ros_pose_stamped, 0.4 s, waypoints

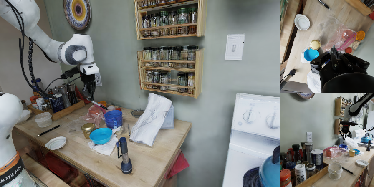R 461 80 186, 5 13 -99, 90 42 10, 10. Camera -68 -632 508, 77 54 -35, 55 -83 -8
pose: {position: {x: 0.4609, y: 0.0802, z: 0.1865}, orientation: {x: -0.536, y: -0.841, z: -0.069, w: 0.017}}
gripper: {position: 0.0102}

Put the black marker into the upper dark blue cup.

pose: {position: {x: 0.4964, y: 0.0353, z: 0.1712}, orientation: {x: -0.589, y: -0.801, z: -0.064, w: 0.081}}
gripper: {position: 0.0005}
